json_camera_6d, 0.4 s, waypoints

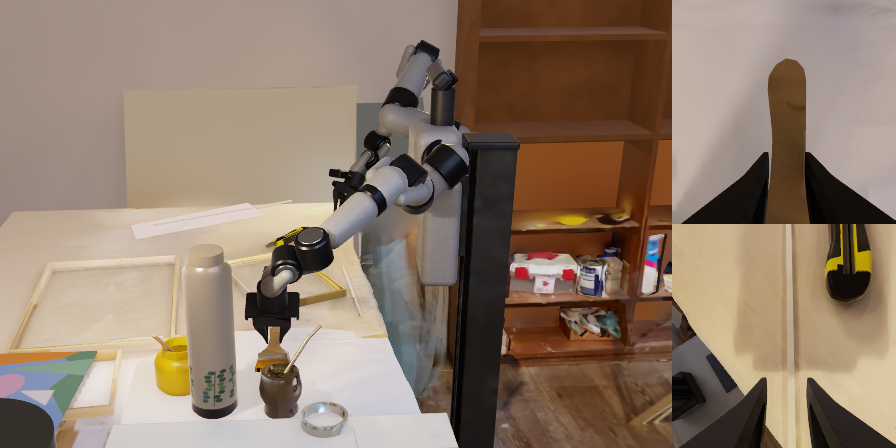R 11 -28 2312, -38 88 -27, -82 -18 55, 25. L -122 222 1548, -2 80 60, 100 0 3, 22. Base. Camera 810, 0 -94 -34
{"right": {"position": [0.011, -0.028, 2.312], "rotation": [-0.437, -0.431, -0.789, -0.815, -0.181, 0.551], "gripper": 0.025}, "left": {"position": [-0.122, 0.222, 1.548], "rotation": [-0.027, -0.604, 0.797, 0.999, 0.000, 0.034], "gripper": 0.022}, "base": [0.000, 0.000, 0.000]}

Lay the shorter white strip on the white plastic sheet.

{"right": {"position": [0.009, -0.026, 2.313], "rotation": [-0.432, -0.438, -0.789, -0.814, -0.187, 0.550], "gripper": 0.026}, "left": {"position": [-0.122, 0.222, 1.548], "rotation": [-0.027, -0.604, 0.797, 0.999, 0.000, 0.034], "gripper": 0.005}, "base": [0.000, 0.000, 0.000]}
